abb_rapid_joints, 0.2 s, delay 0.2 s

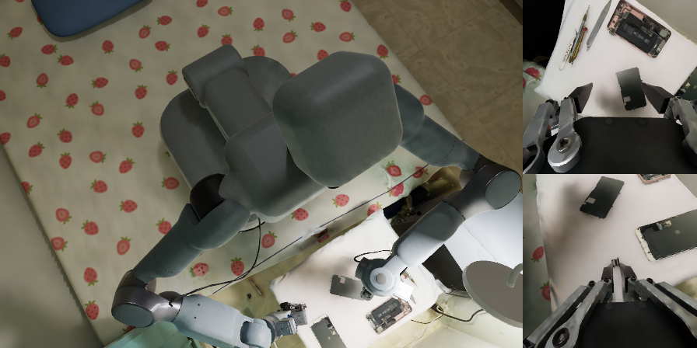R joints -48 32 -18 96 20 -19 -39, 375 -170 250, 18 55 -81, 95 -31 0, 13. L joints -8 -60 69 -106 -146 -22 -82, 413 72 342, 22 13 -97, 49 -87 0, 84. Camera 124 -184 1516, -19 12 -98, 54 84 0
T_ROB_R: MoveAbsJ [-48.0,31.6,-18.5,96.4,19.6,-19.3,-38.9], vmax, fine, tool0;
T_ROB_R: g_MoveTo 13.3;
T_ROB_L: MoveAbsJ [-8.3,-60.5,68.8,-105.5,-146.5,-21.6,-82.2], vmax, fine, tool0;
T_ROB_L: g_MoveTo 84.3;

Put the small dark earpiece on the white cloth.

T_ROB_R: MoveAbsJ [-48.0,31.6,-18.4,96.6,19.8,-19.0,-38.7], vmax, fine, tool0;
T_ROB_R: g_MoveTo 0.0;
T_ROB_L: g_MoveTo 84.6;
